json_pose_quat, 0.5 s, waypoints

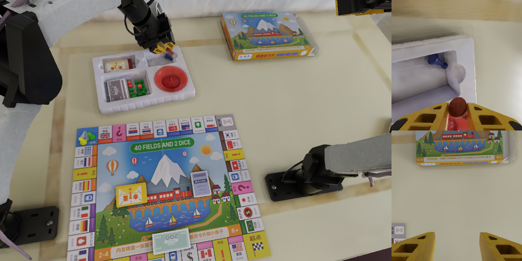R 279 -400 301, 46 -1 -89, -1 -100 1, 37. L 437 -38 79, 13 -46 -88, 2 -88 47, 15. Camera -78 6 558, 43 -16 -89, -16 -98 10
{"right": {"position": [0.279, -0.400, 0.301], "rotation": [0.006, 0.972, -0.001, 0.235], "gripper": 0.037}, "left": {"position": [0.437, -0.038, 0.079], "rotation": [0.241, 0.968, 0.026, 0.061], "gripper": 0.015}}

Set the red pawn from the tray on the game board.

{"left": {"position": [0.255, -0.047, 0.116], "rotation": [0.255, 0.950, -0.180, 0.014], "gripper": 0.010}}
